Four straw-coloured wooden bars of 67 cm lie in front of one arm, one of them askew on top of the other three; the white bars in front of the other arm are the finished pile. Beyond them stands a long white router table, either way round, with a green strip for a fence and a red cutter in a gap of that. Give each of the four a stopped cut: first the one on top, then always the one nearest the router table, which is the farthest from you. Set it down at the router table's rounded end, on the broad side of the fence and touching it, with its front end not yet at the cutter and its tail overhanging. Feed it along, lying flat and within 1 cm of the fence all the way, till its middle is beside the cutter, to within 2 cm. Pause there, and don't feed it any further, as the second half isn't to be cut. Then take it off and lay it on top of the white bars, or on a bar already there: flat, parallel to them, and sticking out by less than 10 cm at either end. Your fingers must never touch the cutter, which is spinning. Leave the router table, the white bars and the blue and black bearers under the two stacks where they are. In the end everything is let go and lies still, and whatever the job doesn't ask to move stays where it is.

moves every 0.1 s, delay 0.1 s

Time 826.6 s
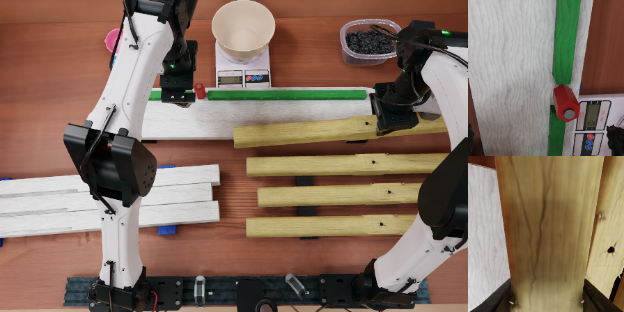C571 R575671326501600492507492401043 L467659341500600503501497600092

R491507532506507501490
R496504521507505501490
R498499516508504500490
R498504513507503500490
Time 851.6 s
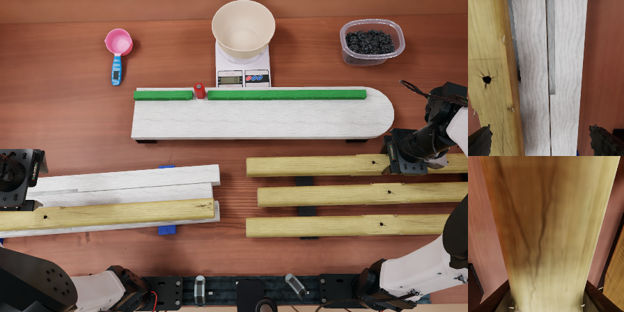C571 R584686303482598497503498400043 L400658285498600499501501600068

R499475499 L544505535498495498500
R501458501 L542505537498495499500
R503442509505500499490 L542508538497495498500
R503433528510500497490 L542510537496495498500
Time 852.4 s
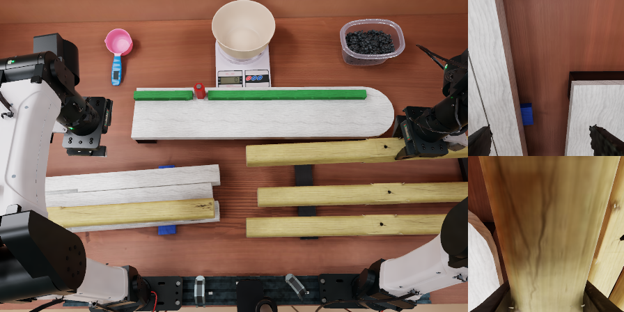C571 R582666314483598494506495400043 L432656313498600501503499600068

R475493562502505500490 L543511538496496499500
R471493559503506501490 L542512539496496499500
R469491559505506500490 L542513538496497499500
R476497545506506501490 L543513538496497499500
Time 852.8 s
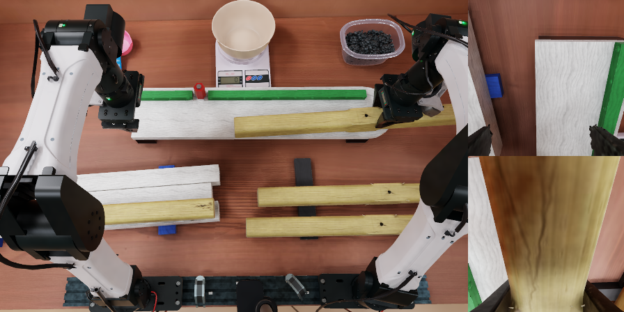C571 R574670330484598492506493400043 L445655325499600501503499600068

R483505531506506501490 L543514538496498500500
R491505517505505501490 L539515535498498499500
R496501512505505501490 L536516533500498499500
R498501505503504501490 L521516519
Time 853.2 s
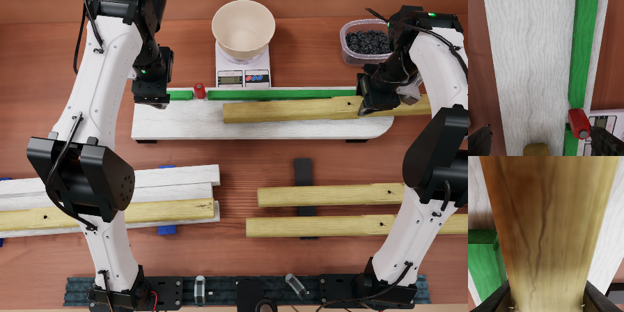C571 R569675337482598494505495400043 L458655337499600503503497600068

R500503503502504500490 L511516509497498500500
R500502502502504500490 L503517501496498500500
R500502502502504500490 L501517501496499500500
R500502502501504500490 L501518499495499500500
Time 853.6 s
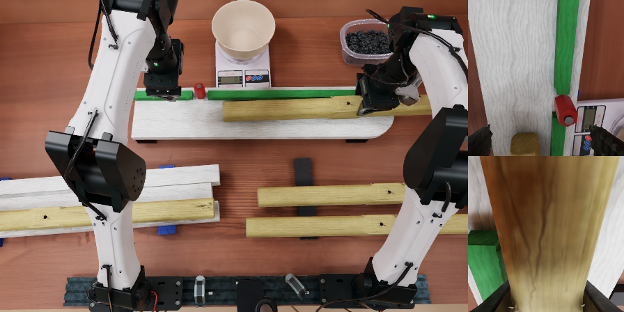C571 R569675337482598495505496400043 L461655339500600505502495600068

R500502502501504500490 L501518499495500500500
R500502502501504500490 L501517499495500500500
R500502502501504500490 L501515498496500500500
R500502502500504500490 L501509498
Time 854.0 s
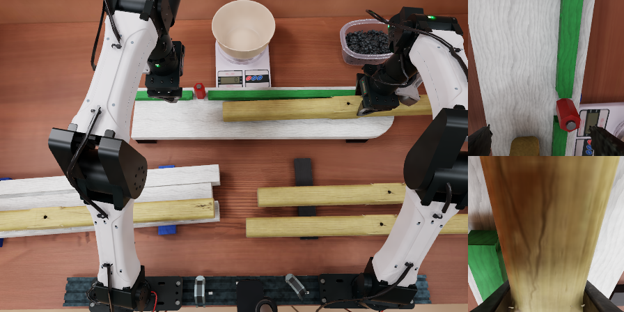C571 R569675337482598496505496400043 L461658339499600501502499600068

R500502502500504500490 L501504499
R500502503501504499490
R500502503501504499490
R501502502500504500490
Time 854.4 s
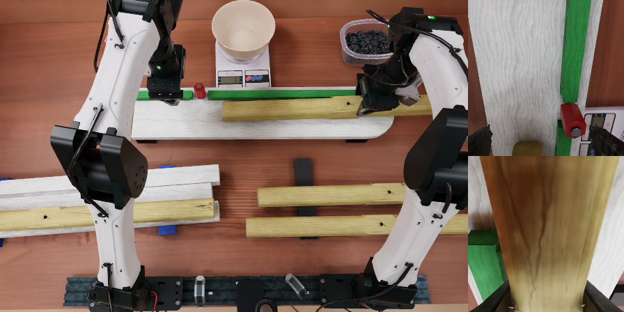C571 R569675337482598496505496400043 L461659339500600501502499600068

R501502502500504500490
R500502502501504500490
R500502503501504500490
R499501507501505501490
R498500511501506502490
R497498516502506503490
R497496521502507504490
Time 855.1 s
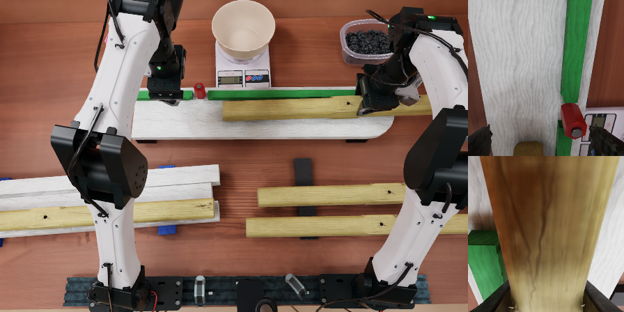C571 R569675337482598495503496400043 L461659339500600500501500600068

R493496521503506504490
R488496520504505504490
R483495515504504504490
R477493514504504504490
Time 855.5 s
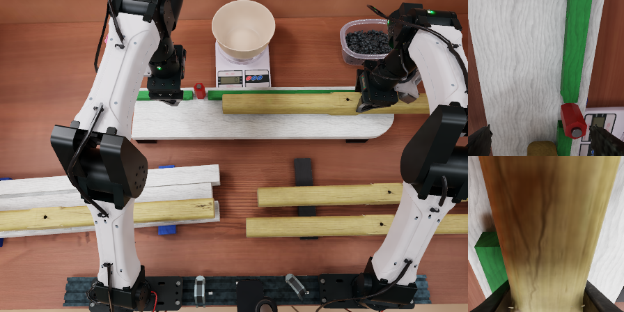C571 R569675339481598495501495400043 L461659339500600500501500600068

R471491513504504504490
R465490513504504504490
R455489512504504504490
R449487511504505505490
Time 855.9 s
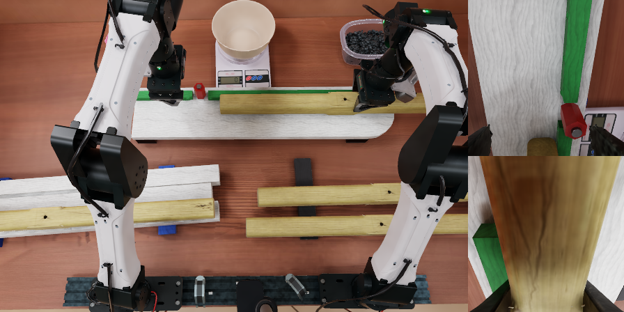C571 R565675339482598494501494400043 L461659339500600500501500600068

R445488511505505505490
R444489510505504506490
R431486513507504506490
R428485508505505505490
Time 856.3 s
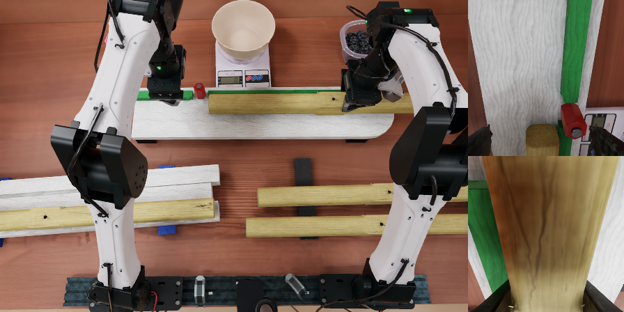C571 R557675339484598493501493400043 L461659339500600500501500600068

R428486507505504507490
R420483511508504507490
R431482508506505507490
R441483507505504508490
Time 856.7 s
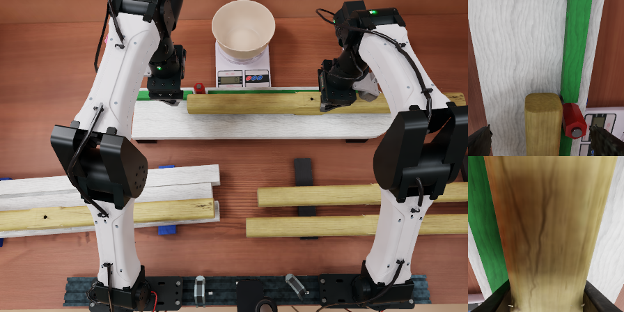C571 R540675339485599494502494400043 L461659339500600500501500600068

R456484507505503507490
R460485509505504506490
R456484509504504506490
R461486507504503506490
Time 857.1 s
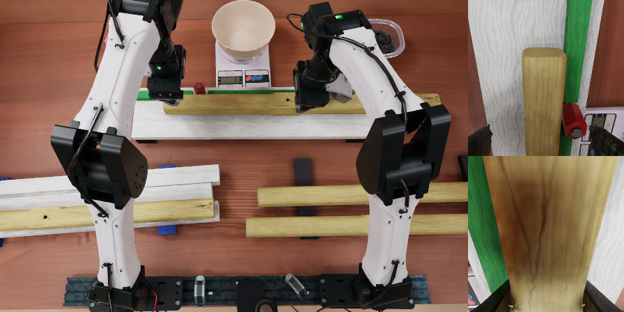C571 R529675339484599495502495400043 L461659339500600500501500600068

R463486506504503506490
R467487506504503506490
R468487506503503506490
R471488506503502506490
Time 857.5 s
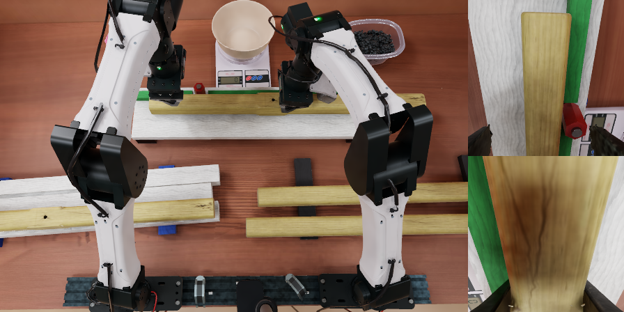C571 R523675339484599496501496400043 L461659339500600500501500600068

R473488505503502506490
R475488505503502506490
R475489505503502506490
R475487505503502506490
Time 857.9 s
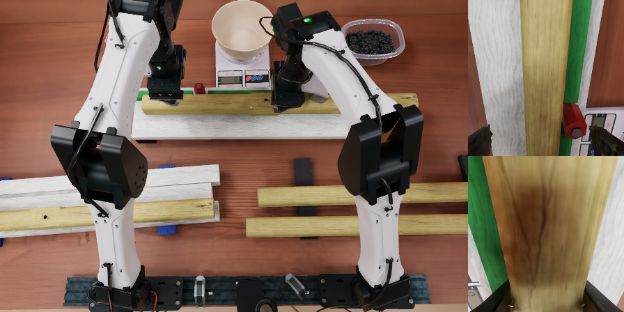C571 R519676339484599496501497400043 L461659339500600500501500600068

R475488504502502506490
R475487504502502506490
R476487504503502506490
R479488504503502506490
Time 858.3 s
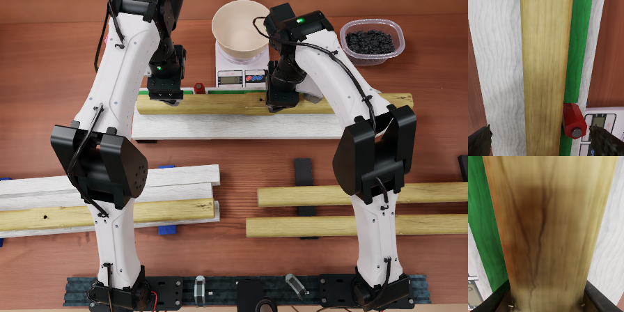C571 R516676339484599496501496400043 L461659339500600500501500600068

R482486504503502505490
R484484505502502505490
R485485505502502505490
R500500500500500500490
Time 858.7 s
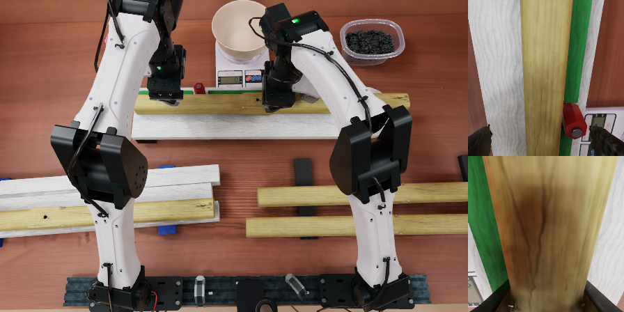C571 R515676339484599496501496400043 L461659339500600500501500600068

R500500500
hold
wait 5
R500500500500500500526
R500500500500500500526
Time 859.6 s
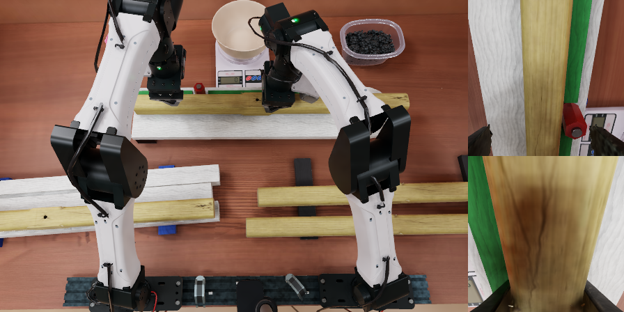C571 R515676339484599496501496400050 L461659339500600500501500600068

R499499500500500500518
R499498500
R499498500
R499498500
hold
R499498500
R506489500500500497500 L499508500498500500500
R513480500501501494500 L499517500497500501500
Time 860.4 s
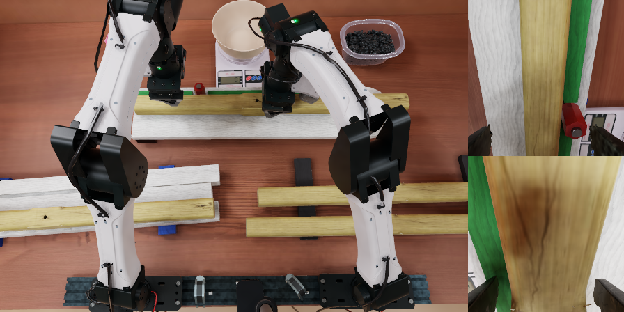C571 R515675338484599495501495400068 L461660339500600500501500600068

R530474505503501493500 L500525500497500501500
R546475508503501492500 L500529498496500501500
R563480508503500496500 L499528497496500501500
R575482512506500500500 L499525498
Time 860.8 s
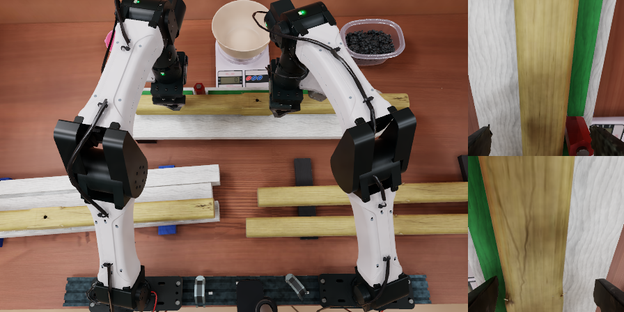C571 R527671338489599492499492400068 L461669339499600498501502600068

R580484506505499502500 L499521499
R576484503505497504500 L499518498
R570487502504496505500 L499514499
R566491502504495506500 L499512498
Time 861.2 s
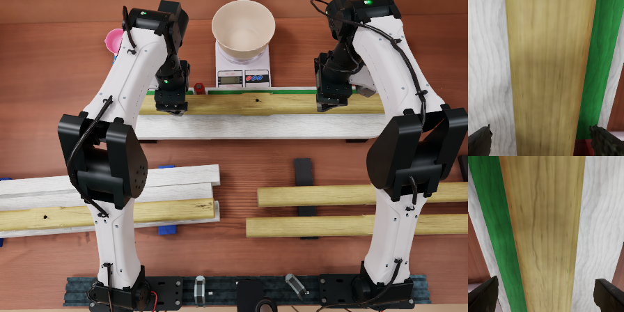C571 R551669340487599494497493400068 L461674339499600497501503600068

R549502500504495504500 L500507499
R533512498503495503500 L500503499
R515515497502496502500
R505511498502496502500
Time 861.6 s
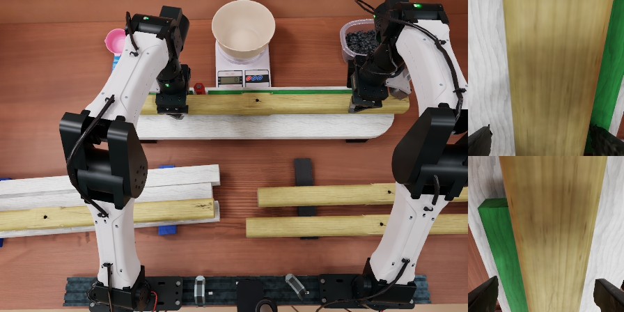C571 R564675340484599494499494400068 L461676338499600496501504600068

R502503499502497501500
R502497499
R502497499
R502496499
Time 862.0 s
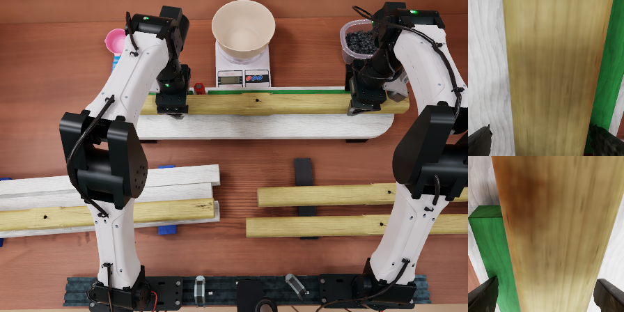C571 R564676340484598494501495400068 L461676338499600496501504600068

R502496498
R502497499
R502496499
R502496499
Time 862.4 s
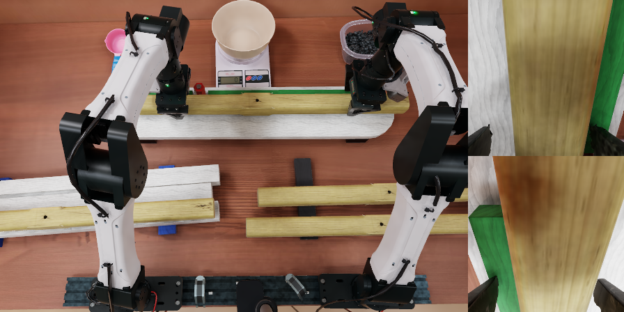C571 R564676340484599495502495400068 L461676338499600496501504600068

R502496499
R502497499
R502497500
R501497501
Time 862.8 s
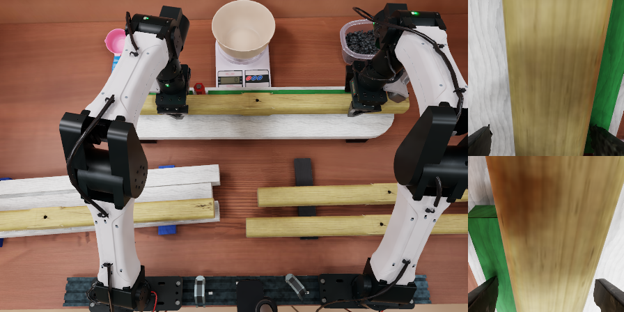C571 R564676339483598495502495400068 L461676338499600496501504600068

R501497502
R500497501
R500498501
R500498501
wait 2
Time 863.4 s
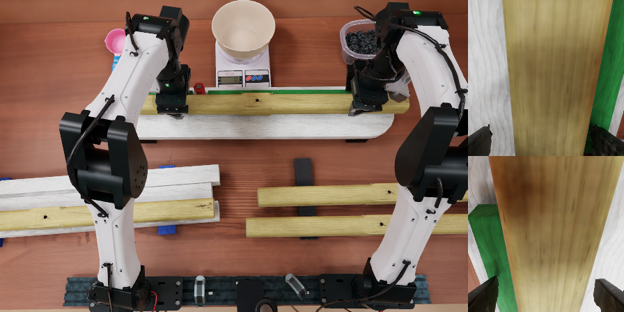C571 R564675339483598495502496400068 L461676338499600496501504600068

hold
R500500501500501500460
R500502501500501500460
R500502501500501500478
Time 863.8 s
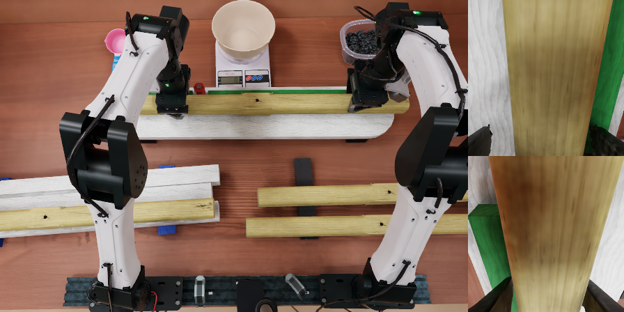C571 R564675339483598495502495400043 L461676338499600496501504600068

R500502502501501500483
R500502502501501500483
R500502502501501500483
R500507502
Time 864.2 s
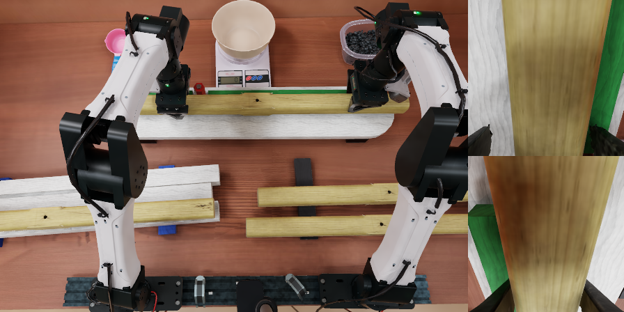C571 R564675339483598495502495400043 L461676338499600496501504600068

R500508502
R500508501
R500508501
R493507505500502503490
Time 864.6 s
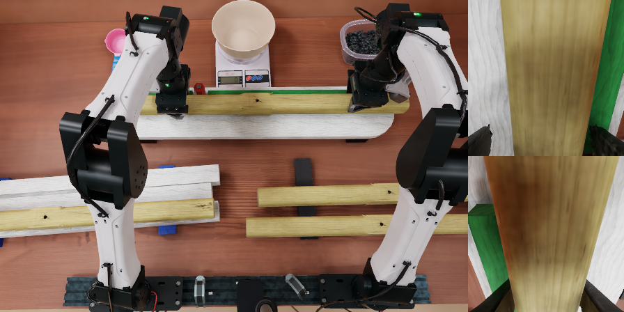C571 R564675339483598497502497400043 L461676338499600496501504600068

R486507509501503505490
R475507509501503505490
R465507510501503506490
R455507509501504506490
R444506508501504506490
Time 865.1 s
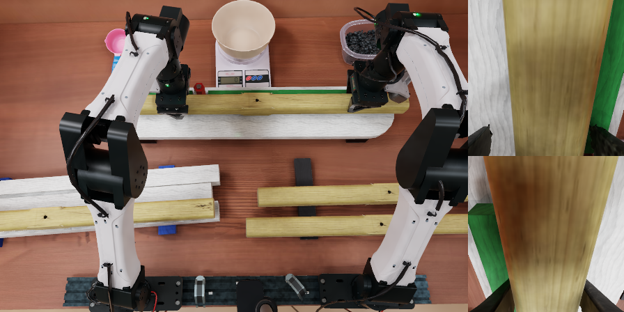C571 R564675339484599497502497400043 L461676338499600496501504600068

R435506508501504507490
R430505507501504508490
R430507507501504509490
R432508506501504510490
